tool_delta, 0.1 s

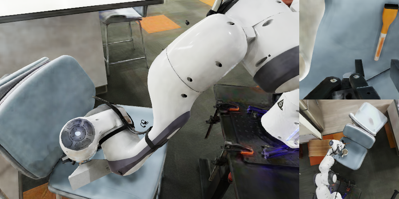R -212 656 403, -21 89 40, -88 1 -48, 36. Camera 750, 3 68 74, 100 -4 0

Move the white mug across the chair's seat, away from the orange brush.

R500469464499531501501
